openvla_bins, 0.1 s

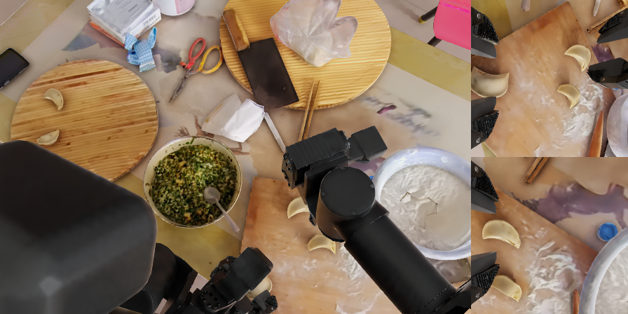R 143 87 957, 8 38 92, 37 85 -38, 51. L 36 235 891, 41 -1 91, 68 67 -30, 51. Camera 995, 0 -42 -91

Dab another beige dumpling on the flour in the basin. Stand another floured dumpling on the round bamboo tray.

128 130 133 127 128 130 144 129 129 133 128 128 124 144
